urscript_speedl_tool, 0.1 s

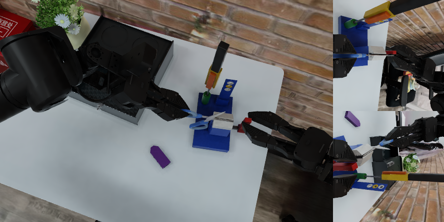R 203 639 231, -75 35 57, 60 0 80, 25. L 36 612 248, 76 64 -12, -15 -1 -99, 7. Camera 771, 0 93 38, 100 0 0

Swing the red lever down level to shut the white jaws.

speedl(in_tool([-0.007, -0.031, -0.022, 0.05, -0.01, -0.62]), a=5) # right
rq_move(207) # right
speedl(in_tool([0.000, 0.000, 0.000, 0.00, 0.00, 0.00]), a=5) # left
rq_move(255) # left
